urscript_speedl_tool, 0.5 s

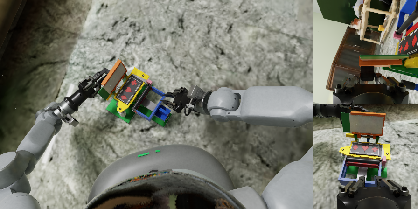R 26 1047 284, -60 75 27, 41 0 91, 22. L -198 1039 385, 73 -7 68, 22 96 -14, 31. Camera 1261, 0 97 24, 100 0 0

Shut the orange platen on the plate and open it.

speedl(in_tool([0.000, 0.000, 0.000, 0.00, 0.00, 0.00]), a=5) # right
rq_move(196) # right
speedl(in_tool([0.031, -0.005, 0.008, -0.09, 0.01, 0.40]), a=5) # left
rq_move(192) # left
